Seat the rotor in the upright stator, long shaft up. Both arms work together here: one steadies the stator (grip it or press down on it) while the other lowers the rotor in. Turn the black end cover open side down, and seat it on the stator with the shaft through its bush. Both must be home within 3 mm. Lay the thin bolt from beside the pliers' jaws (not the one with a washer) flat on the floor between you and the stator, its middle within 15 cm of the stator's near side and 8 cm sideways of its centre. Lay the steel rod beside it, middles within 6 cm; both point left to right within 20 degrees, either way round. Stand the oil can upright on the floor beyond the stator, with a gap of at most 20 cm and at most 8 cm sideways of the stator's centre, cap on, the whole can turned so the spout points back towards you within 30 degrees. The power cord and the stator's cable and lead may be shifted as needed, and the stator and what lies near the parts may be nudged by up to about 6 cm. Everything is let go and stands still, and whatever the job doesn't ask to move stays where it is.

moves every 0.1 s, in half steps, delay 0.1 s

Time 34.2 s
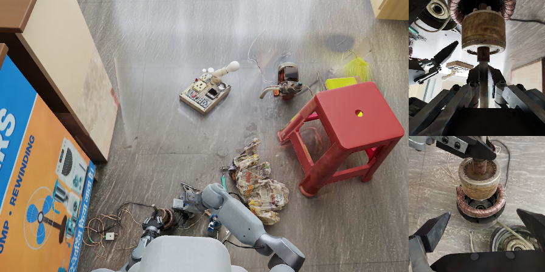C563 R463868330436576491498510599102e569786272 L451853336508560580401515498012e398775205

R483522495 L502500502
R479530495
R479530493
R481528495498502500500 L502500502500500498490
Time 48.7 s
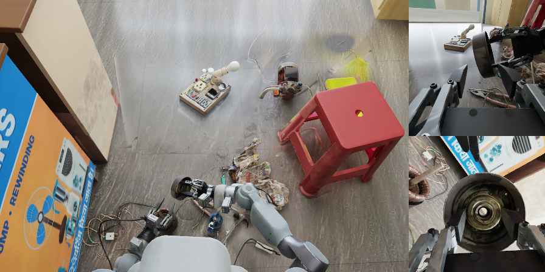C563 R470834356403518516492413548054e586775276 L468828340543515589590487458049e413775193

R527484528527476520490e449346717 L511502502497498482500e484504515
R546490535524484508490e451384653 L504504501498498490500e476500512
R550494537518490501490e466420594 L504506499
R533500527509496494490e486462539 L502504498
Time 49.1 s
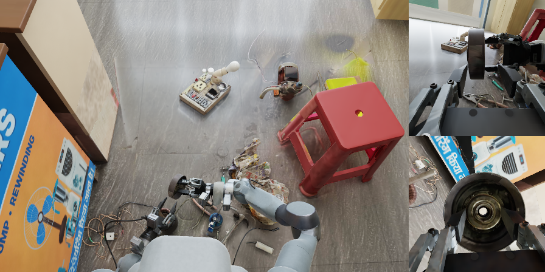C563 R473832359401508508496407537054e583759300 L469828340543512589589480459049e413776195

L498504498
R489492496 L498504500
R490490500
R490490500
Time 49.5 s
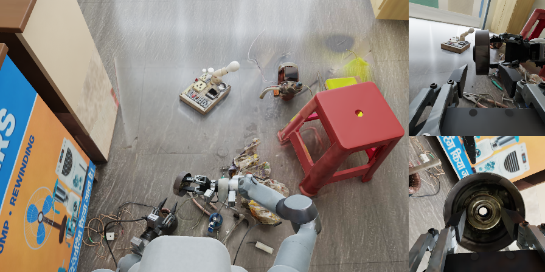C563 R474833359401510507494407536054e582756303 L469828340543512589589480459049e412776195

R492492501
R496494501
hold
hold
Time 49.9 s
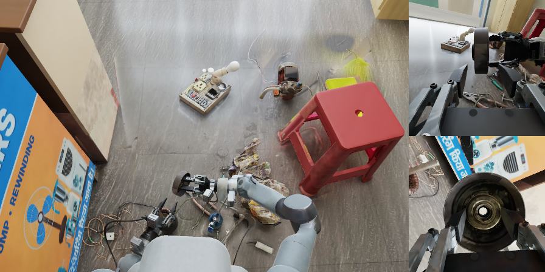C563 R473832359401509507494407536054e582755303 L469828340543512589589480459049e412777196

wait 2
L503500504500500500492
L506502509500500500492
L511502520500502500494
L517504530e485516533
L517502534e484518537
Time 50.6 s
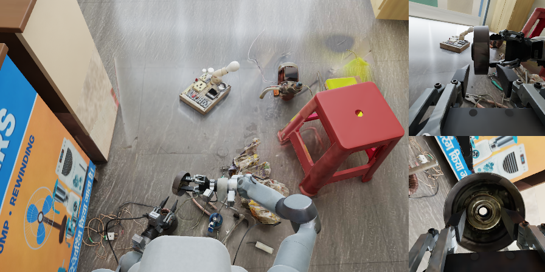C563 R473832359401509507494407536054e582755303 L471829344544512589589480459042e412779199

L519504531
L516504522
L508502515
L505502507500500500460e488502514
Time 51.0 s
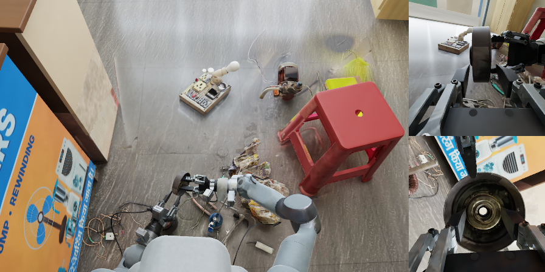C563 R473832359401509507494407536054e582755303 L474830349544512589589480459042e411781204

L503500504500500500460e487500510
L502500500500502500470
L504500497500502500472
L504500497500502500472
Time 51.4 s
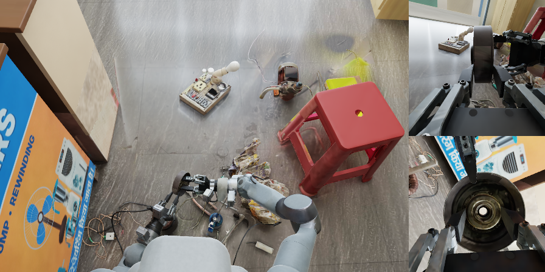C563 R473832359401509507495407536054e582755303 L474830350544512589589480459029e410782205

L504500497500500500472
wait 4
R498502498500500500514
R498500500500500500512
R498500500500500500511
L498496502
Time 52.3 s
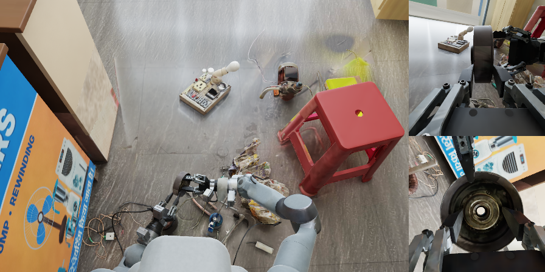C563 R473832359401509507495407536065e582755303 L474830349544513589589480459029e410782205

L499496504
L498496502
L498496502
L498496502
L500496502
R509500494
R519498491
R540494482 L493500505
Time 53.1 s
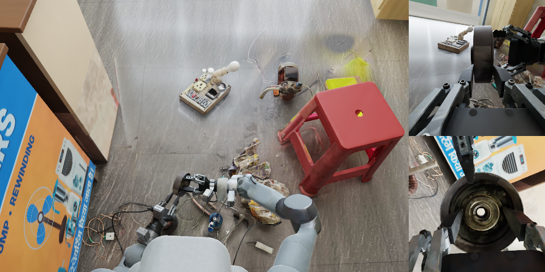C563 R474831358401508507495407536066e584754303 L474830349544512589589479459029e409781205

R555490475 L483504509e482500513
R552498473488504500500e538468496 L465510512503500504490e474498516
R540504473480508499500e532470497 L457514511506502509490
R524520470469512497500 L457516497514502524490
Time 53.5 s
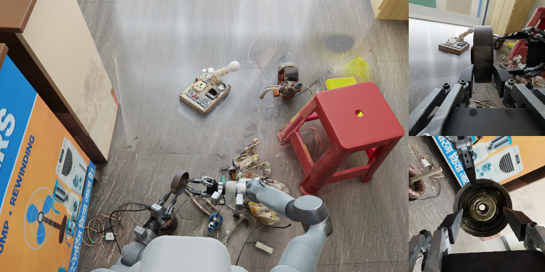C563 R483830354401509510496410543066e591750301 L470830351545511588589482457029e406781206

R516526475461518496500 L461514484522502537490
R508526472457516497500 L467518469525504545490
R508528472457516497500 L466518463528506548490
R508526474459518498500 L463518461528504550490
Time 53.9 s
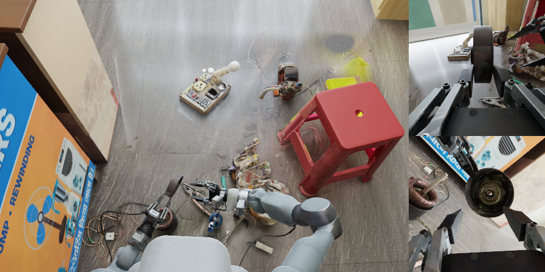C563 R485836352403516520502427568066e595747299 L464832346546507588586520453029e403778205

R508528474459518496500 L463518461528504550490
R508528474457516497500 L465516461528504548490
R508526476459516498500 L462514462530504550490
R510528476459518496500e525502476 L462514462530504550490
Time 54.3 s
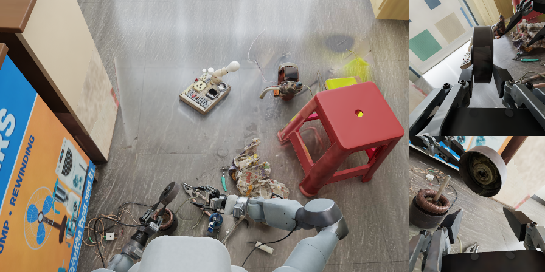C563 R487842348407525527512451586066e598745297 L459834337549504587568561459029e402775201

R510528474457518497500e528506469 L462514462530504548490
R506522477457520499500 L464514463530504548490e473480494
R504524477459518498500 L464514463530502550490e464478500
R506524477461516498500 L468516463528504546490
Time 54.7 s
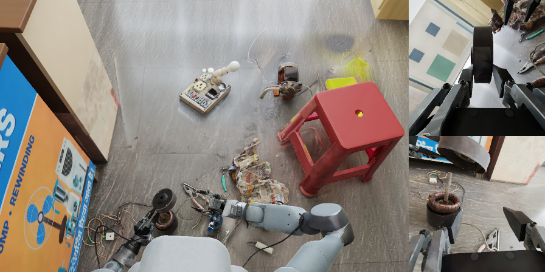C563 R488848344412536531525480595066e602745294 L453836330551502586537590476029e399772199

R509524480463516498500e517506477 L470520462525504541490
R508516487473512498500e517508477 L468528475517502528490
R507510491482508499500 L469534485506500515490
R503506495492504499500 L477528494503498508490
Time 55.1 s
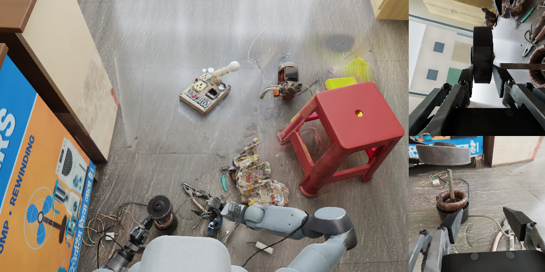C563 R489852341415544530533499594066e604746292 L448841324553503585517598486029e396771200

R506502497 L482518499
R506502499 L490510500
R506502499 L494504501
R504502499 L496500501
